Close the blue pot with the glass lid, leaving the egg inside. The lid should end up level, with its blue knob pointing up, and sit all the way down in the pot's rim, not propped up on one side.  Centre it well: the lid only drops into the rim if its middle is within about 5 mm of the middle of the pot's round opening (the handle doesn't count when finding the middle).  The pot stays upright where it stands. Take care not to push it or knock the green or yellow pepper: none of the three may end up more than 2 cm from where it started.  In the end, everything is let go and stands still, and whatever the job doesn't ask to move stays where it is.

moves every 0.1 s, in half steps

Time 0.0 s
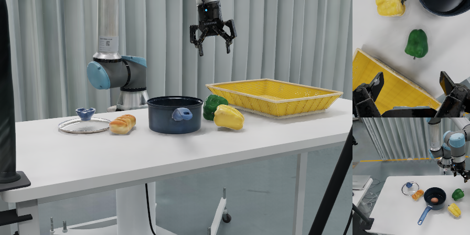C513 R532535617516599503591487461089

R481504495499494502500
R463506488497490503500
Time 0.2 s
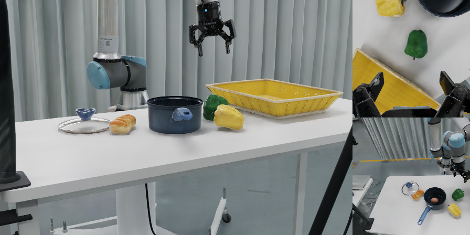C513 R531536616515599503592487463089

R434512480499486504500
R420512475499486504500
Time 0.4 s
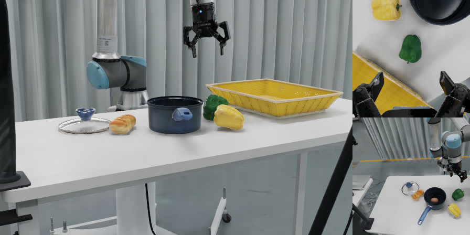C513 R525537614513599503594488467089

R394518469499484504500
R381520463497484503500
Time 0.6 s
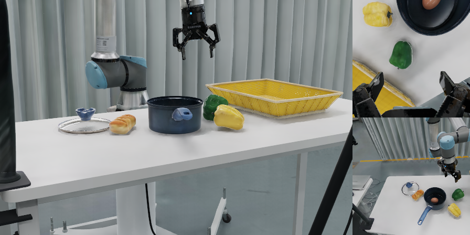C513 R515539611512599503596489472089

R365524461497486503500
R364524458497486503500
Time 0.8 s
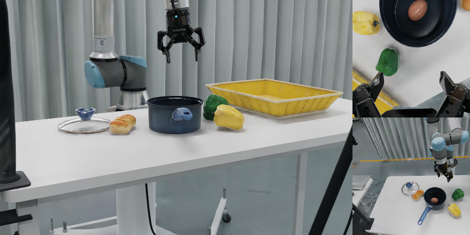C513 R503541607511599503597490477089

R362524458496486505500
R361524456496484505500
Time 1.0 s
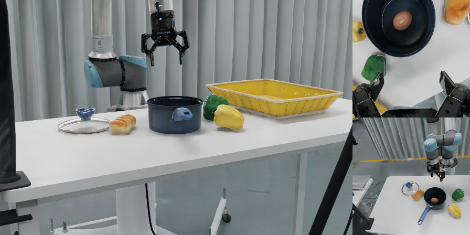C513 R490543604509600503598491482089

R360526457499486504500
R360526457499486504500
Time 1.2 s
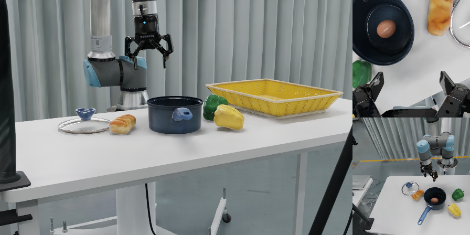C513 R477546600508600503599493486089

R361524456497486503500
R363524457496484505500
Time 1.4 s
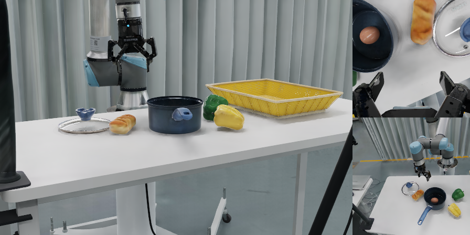C513 R464548596506600502599494491089

R363524454497486503500
R361524456499486504500
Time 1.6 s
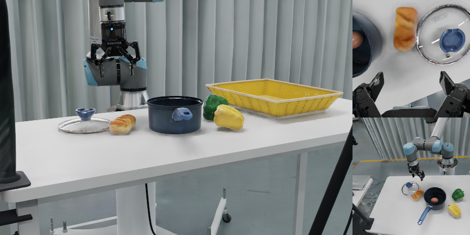C513 R452551592505600502600495496089

R372532459497486503500
R384542463496484505500
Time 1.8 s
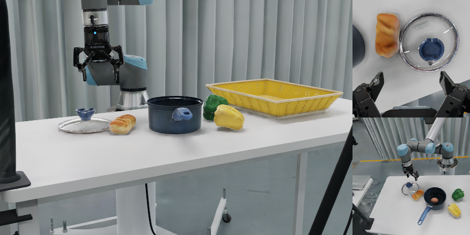C513 R440554588504600502600496500089

R419558473496486505500
R445566482498486506500
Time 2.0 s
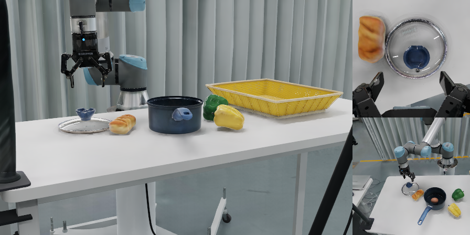C513 R433559586502600501600498505089

R478562492499486504500
R488550496499484504500
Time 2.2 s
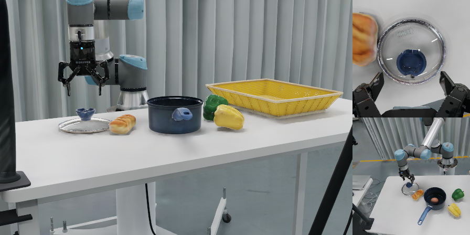C513 R431565585501600501600499510089

R498528499499490502500
R500512500
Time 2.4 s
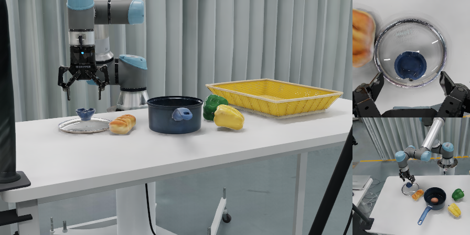C513 R430567585500600500599500513089

hold
hold
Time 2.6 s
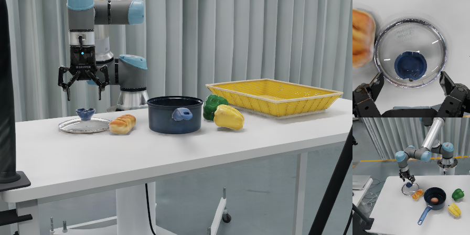C513 R430567585500600500599500513089

hold
R500512500
R500524500
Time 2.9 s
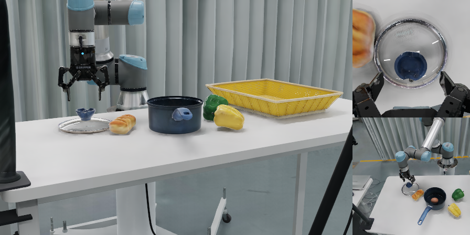C513 R430568585500600500599500513089

R500540500
R500546497
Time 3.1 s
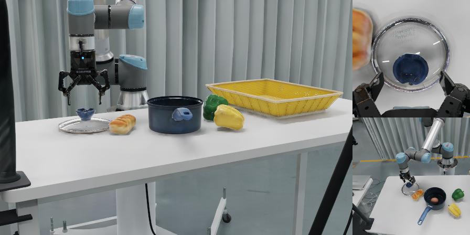C513 R430572585500600500599500513089

R500540497
R501530498
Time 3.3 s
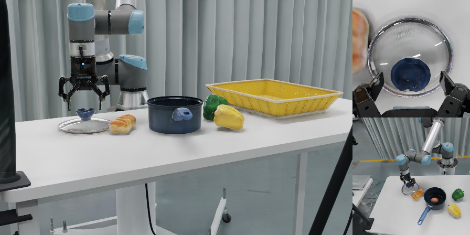C513 R430575585500600500599500513089

R500516500
R500508500
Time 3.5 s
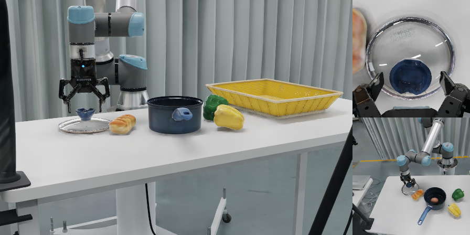C513 R430577585500600500599500513089

hold
hold
hold
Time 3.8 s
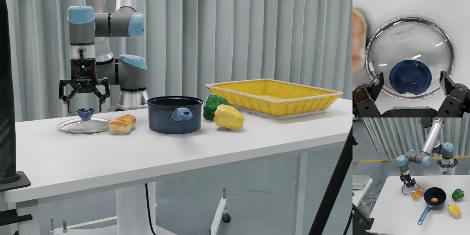C513 R430577585500600500599500513089

R500500500500500500460
R500498500500500500460
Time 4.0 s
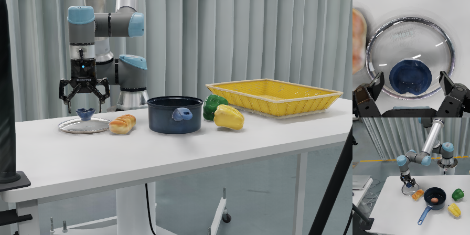C513 R430577585500600500599500513079

R500498500500500500460
R500498500500500500460
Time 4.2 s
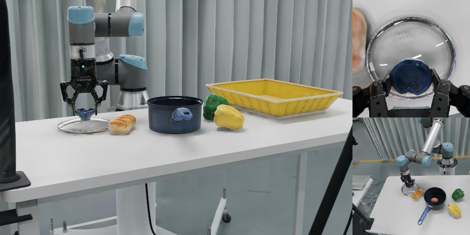C513 R430577585500600500599500513062

R500498500500500500460
R500498500500500500460
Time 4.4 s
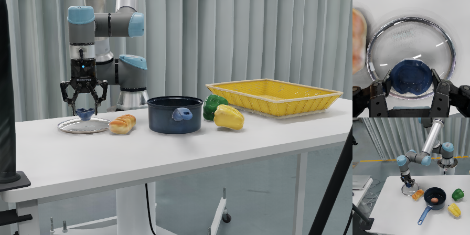C513 R430577585500600500599500513062

R500486500500500500460
R500474500
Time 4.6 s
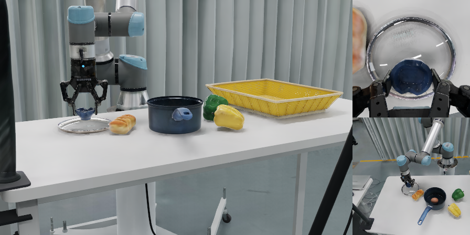C513 R430576585500600500599500513062

R500448500
R500434500
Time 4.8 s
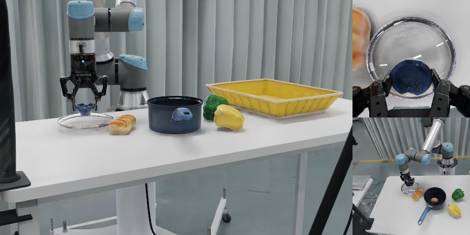C513 R430571585500600501599500513062

R500408497
R500396497
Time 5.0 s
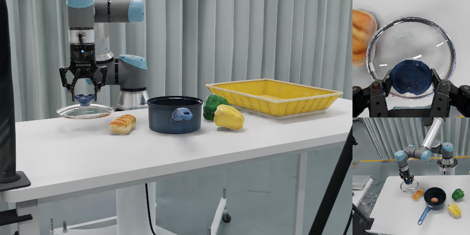C513 R430563585500600501599500513062

R518382497
R536382500
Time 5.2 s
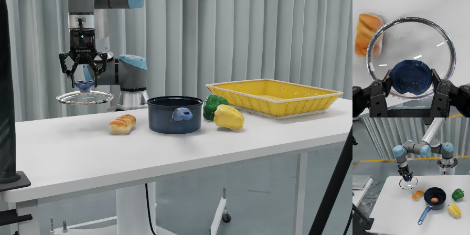C513 R432552585500600501599500513062

R581416498
R609454498
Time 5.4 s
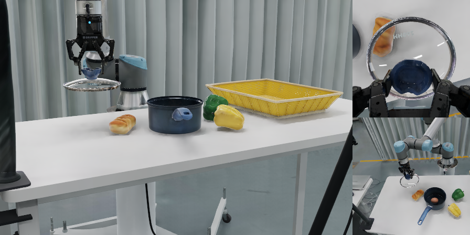C513 R440545585500600500599500513062

R633488497
R633494497
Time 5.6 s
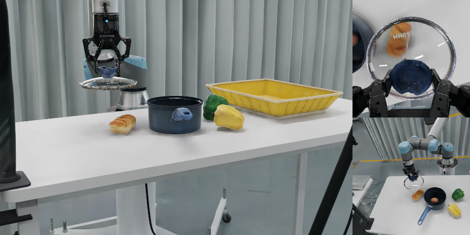C513 R452544585500600500599500513062

R635498498
R635498498
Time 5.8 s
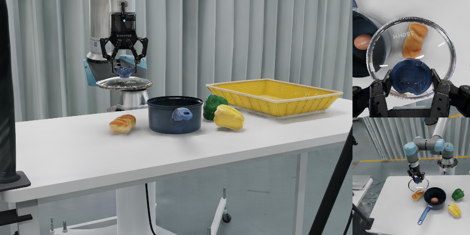C513 R461544584500600500599500513062

R635498498
R636500496
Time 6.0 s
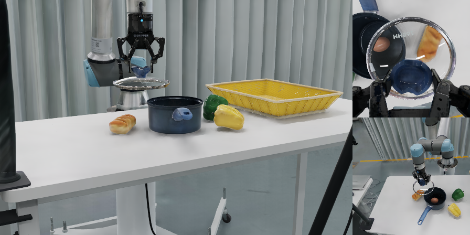C513 R477544584500600500599500513062

R625504498
R612508498
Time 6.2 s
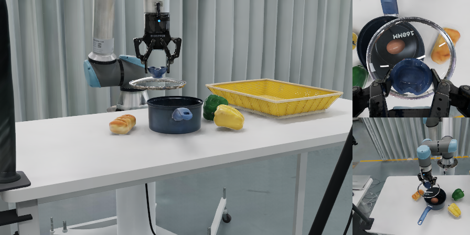C513 R488544584500600500599500513062

R582522499
R564534497
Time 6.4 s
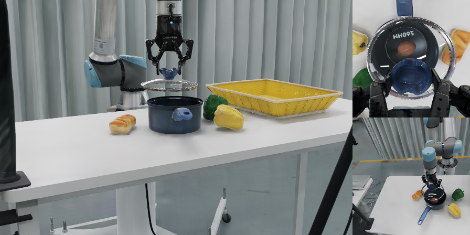C513 R496546584500600500599500513062

R531540497
R514536498
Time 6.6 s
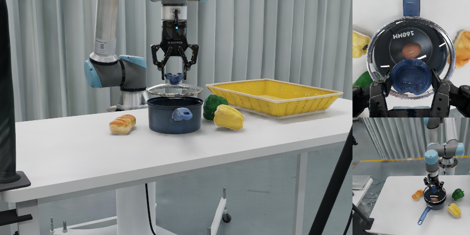C513 R499549584500600500599500513062

R500520500
R500510500
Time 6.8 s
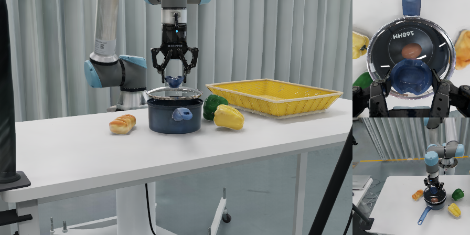C513 R499551584500600500599500513062

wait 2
R501508498
R503516500
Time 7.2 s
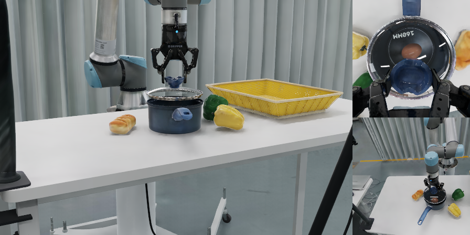C513 R499552584500600500599500513062

R503522500
R503522500
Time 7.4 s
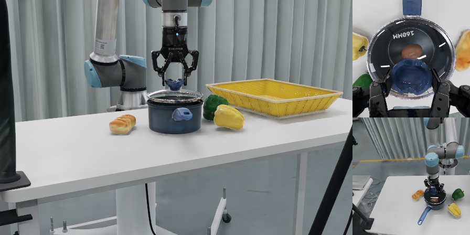C513 R499554584500600500599500513062

R501520498
R500516500
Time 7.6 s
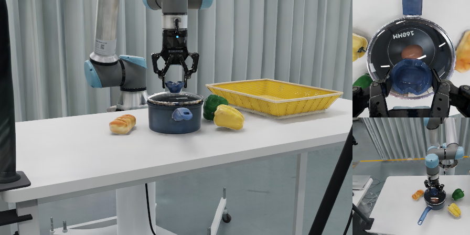C513 R499556584500600500599500513062

R500512500
R500510500
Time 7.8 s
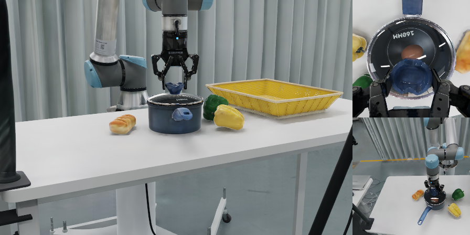C513 R499556584500600500599500513062

R500506500
hold
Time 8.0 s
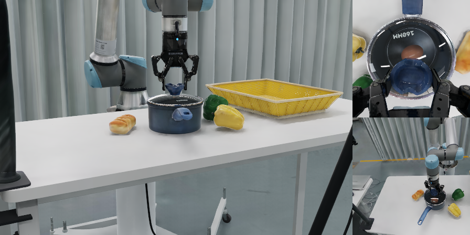C513 R499557584500600500599500513062

hold
hold
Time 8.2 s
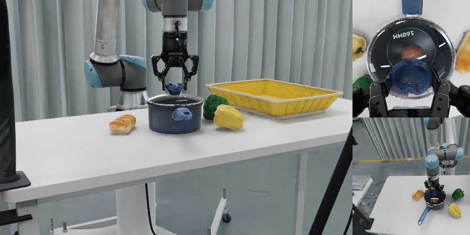C513 R499557584500600500599500513062

R500500500500500500527
R500498500500500500527
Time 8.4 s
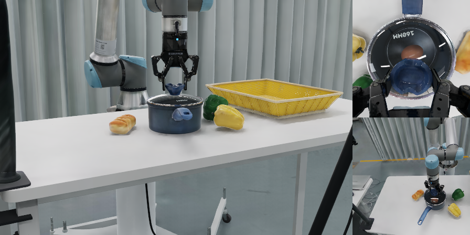C513 R499557584500600500599500513065

R500494500500500500527
R500492500500500500520
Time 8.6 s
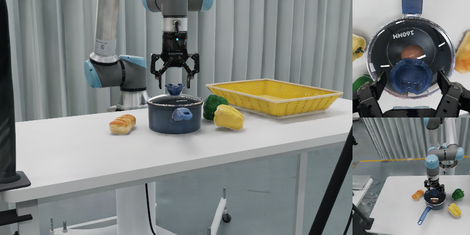C513 R499557584500600500599500513085

R501482498500500500507
R501476498
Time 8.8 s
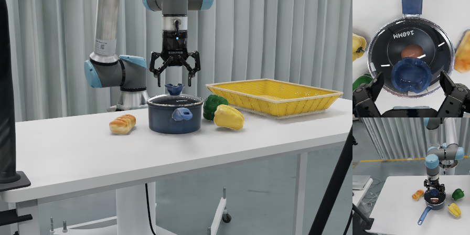C513 R499556584500600500599500513089

R501454498
R500440500
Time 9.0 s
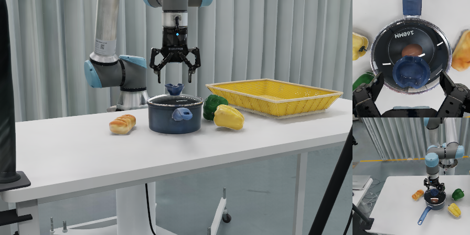C513 R499552584500600500599500513089

R500424500
R500422500
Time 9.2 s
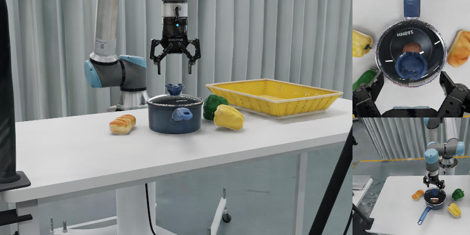C513 R499545584500600500599500513089

R500430500
R500442500
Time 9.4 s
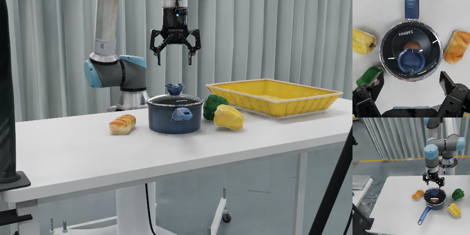C513 R499539584500600500599500513089

R500466500
R500484500
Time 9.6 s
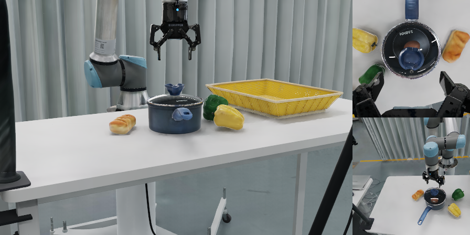C513 R499536584500600500599500513089

hold
hold
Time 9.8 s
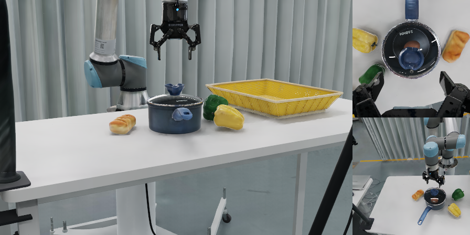C513 R499536584500600500599500513089

hold
hold
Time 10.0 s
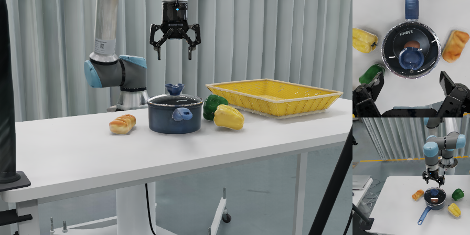C513 R499536584500600500599500513089

hold
hold
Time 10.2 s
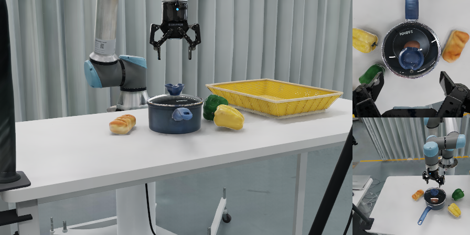C513 R499536584500600500599500513089

hold
hold
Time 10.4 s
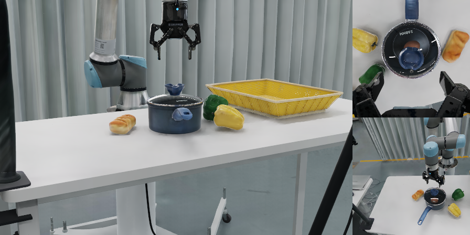C513 R499536584500600500599500513089

hold
hold
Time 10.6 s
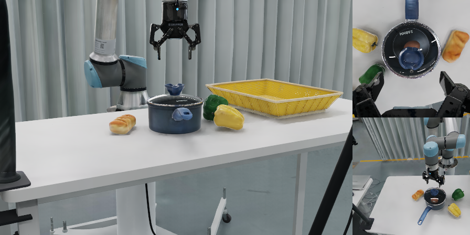C513 R499536584500600500599500513089

hold
hold
